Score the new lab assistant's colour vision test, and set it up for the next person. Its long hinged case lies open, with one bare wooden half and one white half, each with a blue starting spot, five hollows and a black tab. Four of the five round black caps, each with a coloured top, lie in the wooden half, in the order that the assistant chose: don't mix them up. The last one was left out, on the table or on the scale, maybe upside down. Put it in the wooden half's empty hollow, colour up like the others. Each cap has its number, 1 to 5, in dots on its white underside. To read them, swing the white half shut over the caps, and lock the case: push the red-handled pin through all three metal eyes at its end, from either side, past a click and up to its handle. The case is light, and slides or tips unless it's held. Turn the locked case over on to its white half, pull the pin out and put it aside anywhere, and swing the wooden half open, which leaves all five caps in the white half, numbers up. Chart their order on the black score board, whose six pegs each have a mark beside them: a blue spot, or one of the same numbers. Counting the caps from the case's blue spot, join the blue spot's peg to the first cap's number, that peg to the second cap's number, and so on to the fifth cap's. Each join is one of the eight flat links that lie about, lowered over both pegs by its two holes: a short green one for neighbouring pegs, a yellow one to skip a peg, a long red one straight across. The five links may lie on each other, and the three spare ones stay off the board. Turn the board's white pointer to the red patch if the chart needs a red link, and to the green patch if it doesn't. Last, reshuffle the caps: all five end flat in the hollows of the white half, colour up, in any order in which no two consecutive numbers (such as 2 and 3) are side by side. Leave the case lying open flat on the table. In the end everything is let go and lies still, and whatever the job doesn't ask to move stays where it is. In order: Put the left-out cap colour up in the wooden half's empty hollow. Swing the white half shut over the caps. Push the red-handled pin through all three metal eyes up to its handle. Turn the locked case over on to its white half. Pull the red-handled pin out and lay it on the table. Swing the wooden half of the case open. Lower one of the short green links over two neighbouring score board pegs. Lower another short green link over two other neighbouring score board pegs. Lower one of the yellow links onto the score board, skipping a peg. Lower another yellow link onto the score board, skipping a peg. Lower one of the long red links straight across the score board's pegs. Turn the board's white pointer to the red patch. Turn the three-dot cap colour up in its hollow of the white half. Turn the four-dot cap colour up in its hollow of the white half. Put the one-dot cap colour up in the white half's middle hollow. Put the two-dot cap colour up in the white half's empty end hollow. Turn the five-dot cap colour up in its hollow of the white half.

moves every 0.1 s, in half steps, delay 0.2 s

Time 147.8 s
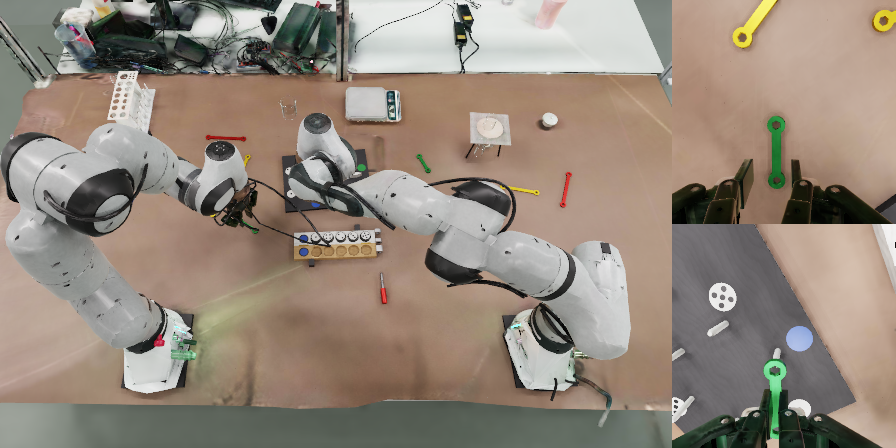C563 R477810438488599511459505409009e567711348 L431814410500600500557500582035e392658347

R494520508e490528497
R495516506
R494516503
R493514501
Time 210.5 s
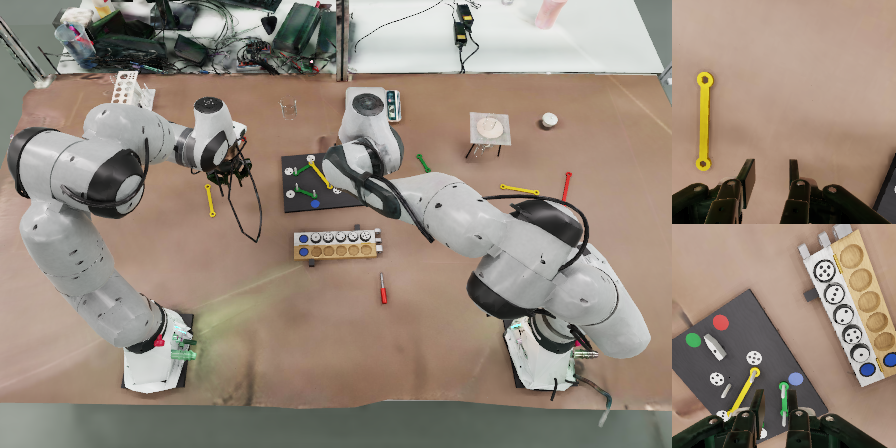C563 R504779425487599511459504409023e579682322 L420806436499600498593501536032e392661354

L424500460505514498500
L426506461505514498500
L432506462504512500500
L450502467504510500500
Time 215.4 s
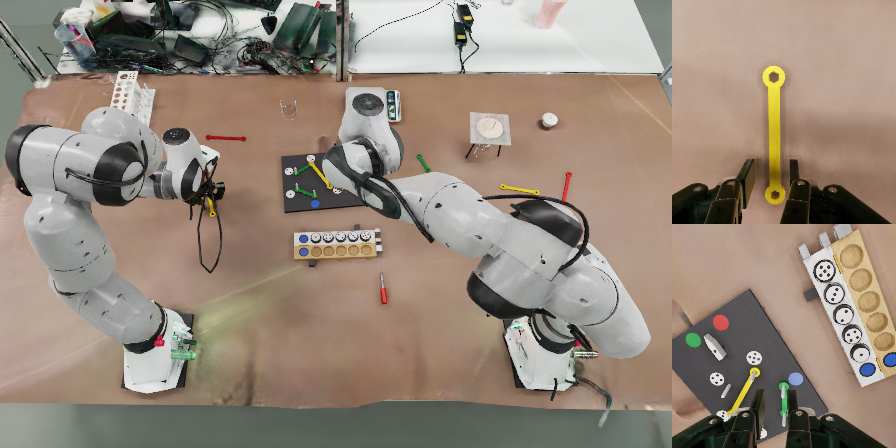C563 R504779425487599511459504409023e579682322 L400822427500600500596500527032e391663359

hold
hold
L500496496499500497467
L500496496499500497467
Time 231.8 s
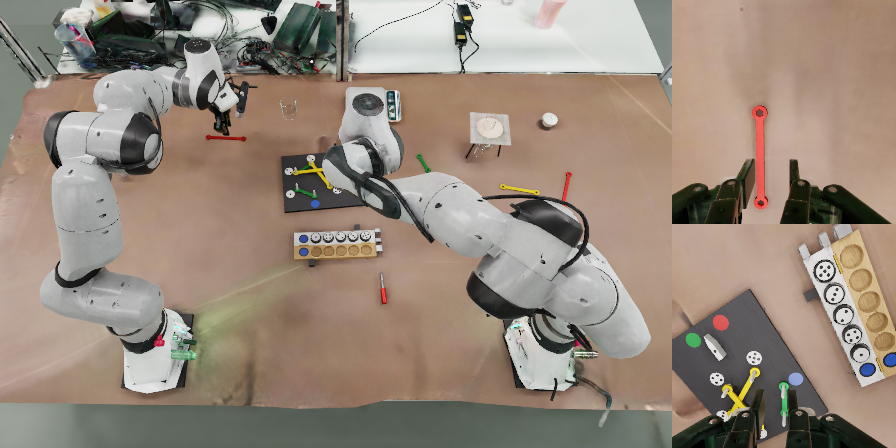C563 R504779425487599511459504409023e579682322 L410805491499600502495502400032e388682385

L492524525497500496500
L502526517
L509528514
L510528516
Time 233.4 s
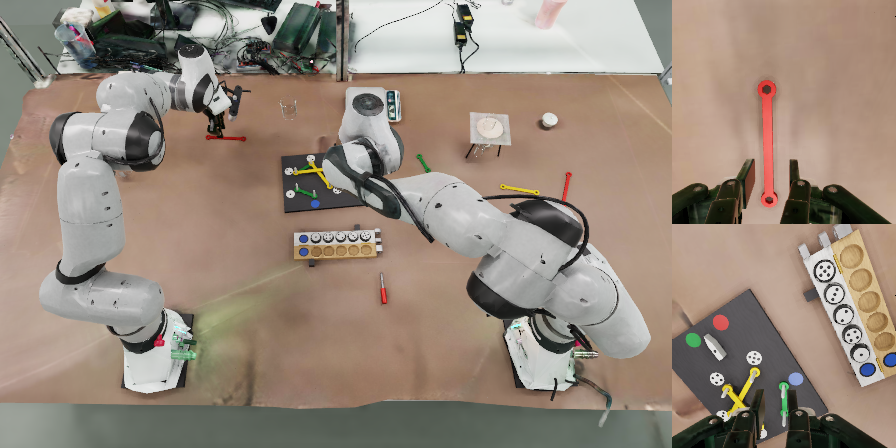C563 R504779425487599511459504409023e579682322 L403814495498600501494501400032e386689390

L505504503
hold
L500496496
L498494495
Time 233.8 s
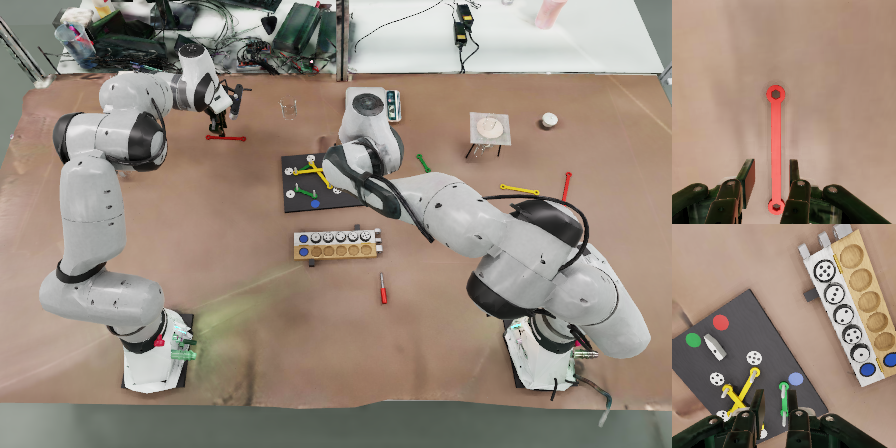C563 R504779425487599511459504409023e579682322 L405815497500600501494501400032e386690392

L498496495
L498496495
L498496495
L497496496
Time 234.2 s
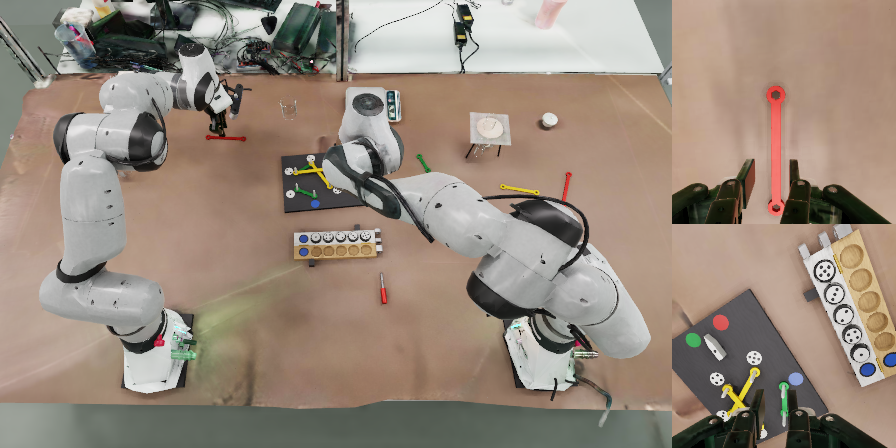C563 R504779425487599511459504409023e579682322 L405815497500600501494501400032e386691392

L497496496
L499496497
L499508497
L499518497
L499528497
L501540498
L501548498
L502552501
L502542505
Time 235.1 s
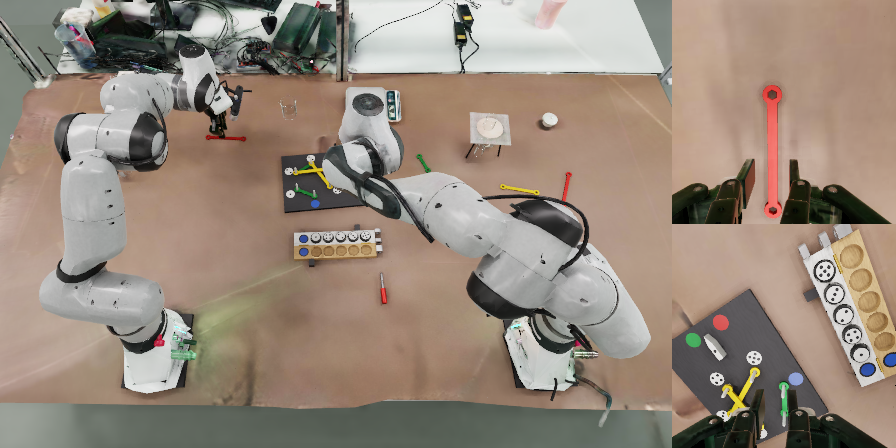C563 R504779425487599511459504409023e579682322 L404816496500600500494500400032e386691392

L503530508
L503518511
L503512511
L502510510
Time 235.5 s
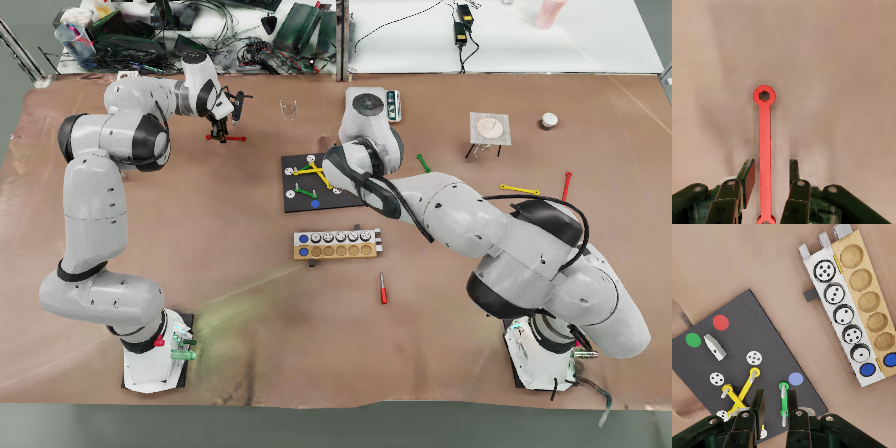C563 R504779425487599511459504409023e579682322 L404821495500600499494499400032e386694393

L501510507
L500508504
L501506503
hold
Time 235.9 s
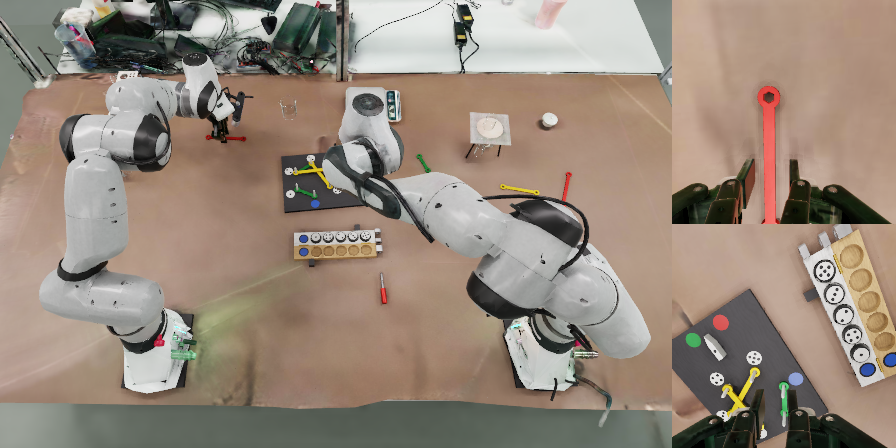C563 R504779425487599511459504409023e579682322 L405822496500600500494500400032e387694394

hold
hold
L501502503
L501502503500502500467
L499502502500502500467
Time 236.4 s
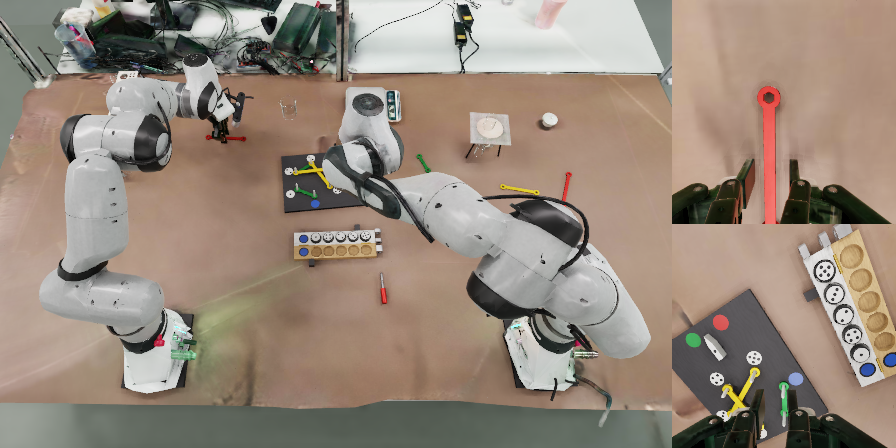C563 R504779425487599511459504409023e579682322 L405823496500600501494501400032e387695394

L500502500500502500469
L500502500498500499484
L500500500498500499491
L500500500498500499491
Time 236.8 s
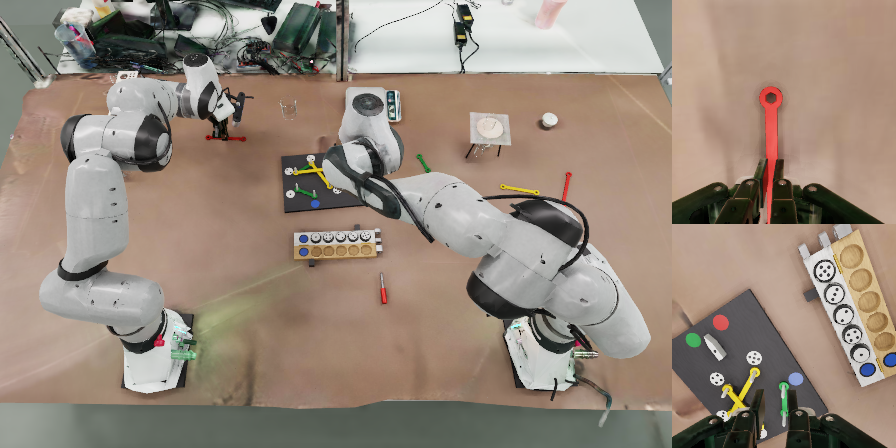C563 R504779425487599511459504409023e579682322 L405823496500600501494501400009e387695394

L499500497497500501491
hold
L500500496
hold
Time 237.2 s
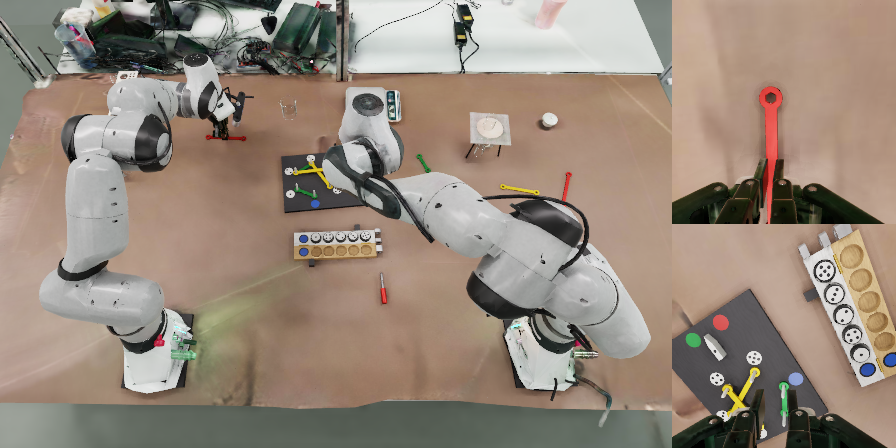C563 R504779425487599511459504409023e579682322 L405823497500600501494501400009e387695394

hold
L499486497
L499474497
L501436498
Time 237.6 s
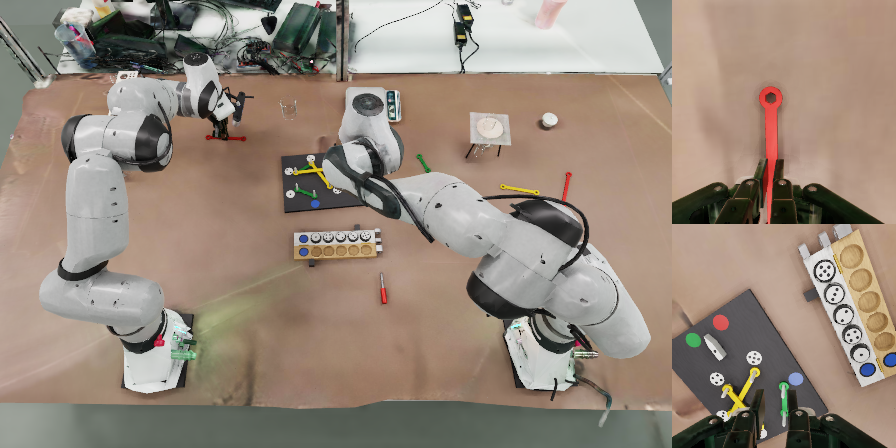C563 R504779425487599511459504409023e579682322 L405823496500600500494500400009e387695394

L501398498
L530384477503494499491
L559382456503486499491
L581416436500478500491
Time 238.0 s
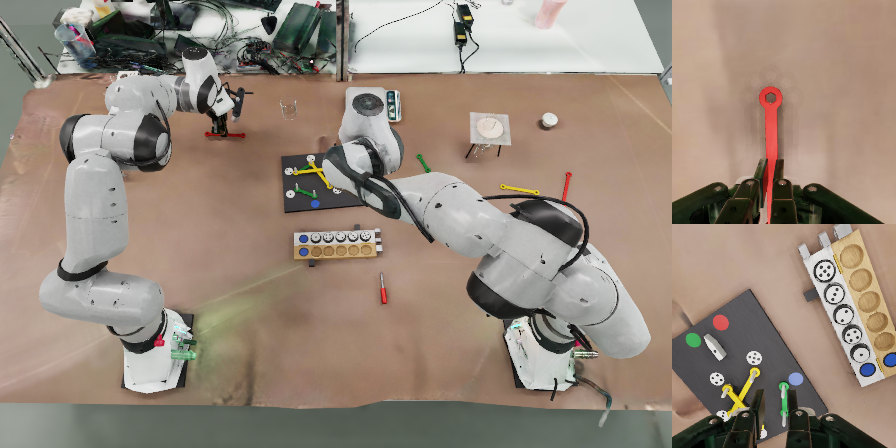C563 R504779425487599511459504409023e579682322 L405817498500600499494499400009e387693393

L590450423500474500491
L585476418499474502491
L553488437500480500491
L546490443502480501491
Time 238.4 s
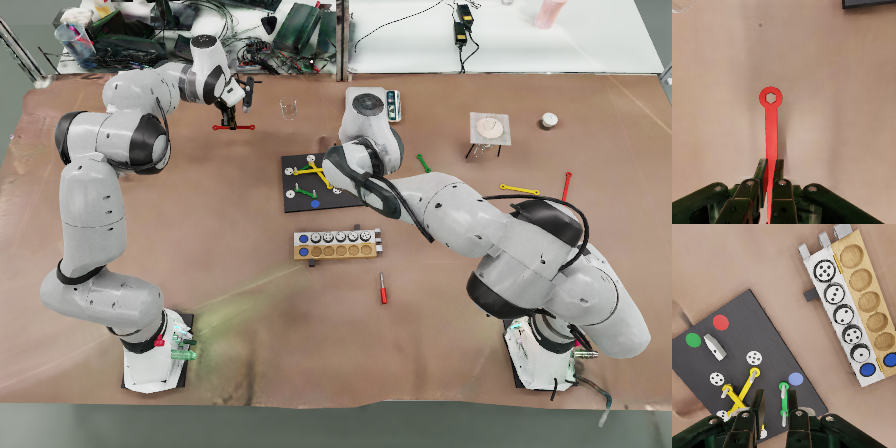C563 R504779425487599511459504409023e579682322 L417805493500600500502500400009e390686387

L546486447504478500491
L559484443504474500491
L546482452504480500491
L552480448504480500491
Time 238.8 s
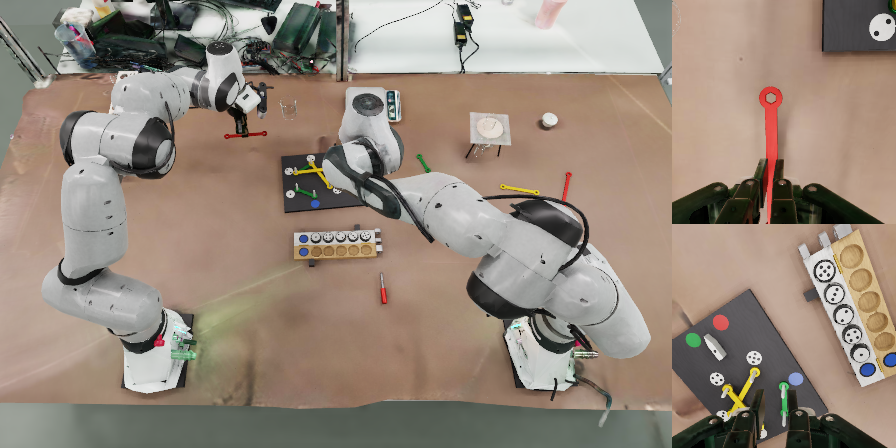C563 R504779425487599511459504409023e579682322 L427806486500600498510498401009e394684384

L555480447504478500491
L562480442504474500491
L546482452504480500491
L550482452504480500491
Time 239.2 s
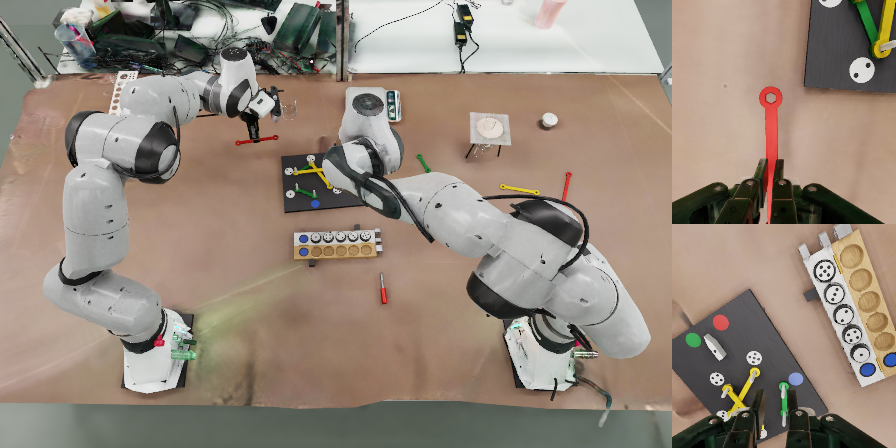C563 R504779425487599511459504409023e579682322 L437805480500600498519498402009e398682382

L552482448504478500491
L561482444504474500491
L545482453504480500491
L550482452504480500491
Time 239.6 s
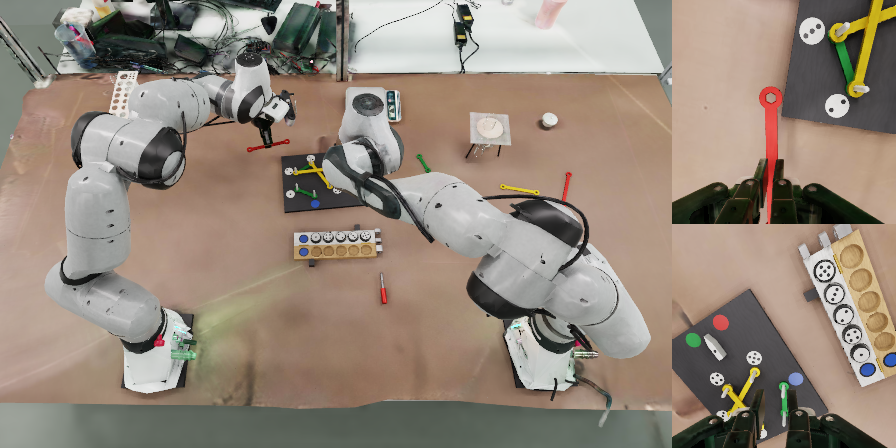C563 R504779425487599511459504409023e579682322 L447805474499600498527498404009e402681379

L551480450505478498491
L560480446505474498491
L544482455505480498491
L547482453504480500491
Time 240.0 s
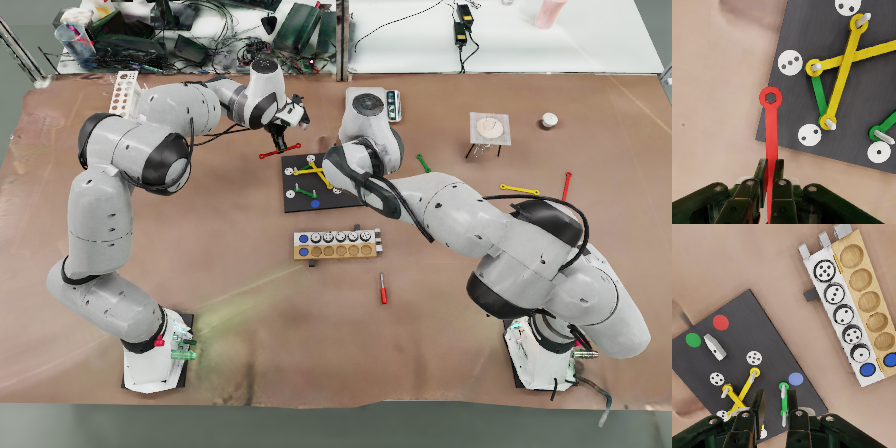C563 R504779425487599511459504409023e579682322 L457804468499600498536498407009e405680376

L551482450504478500491
L560482446504474500491e508482472
L544482455503480499491e503482477
L545488456503482499491
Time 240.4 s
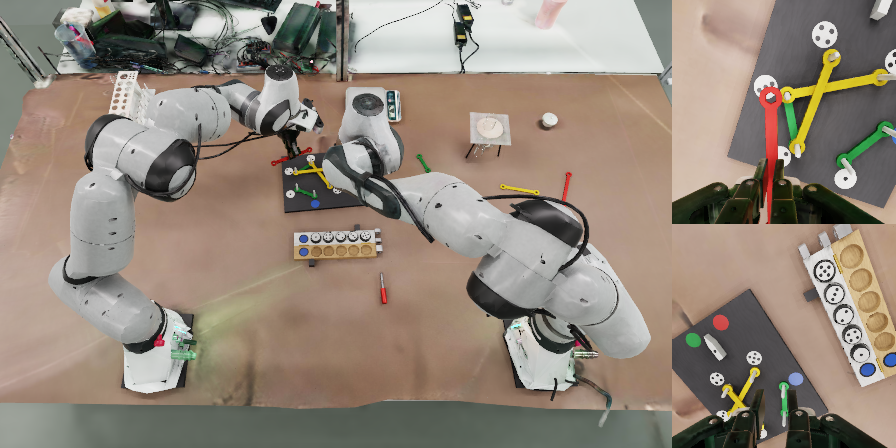C563 R504779425487599511459504409023e579682322 L467804462499600498544499410009e409680374

L541492460504482500491
L544494460504482500491
L544496462504482502491
L534498470504486502491
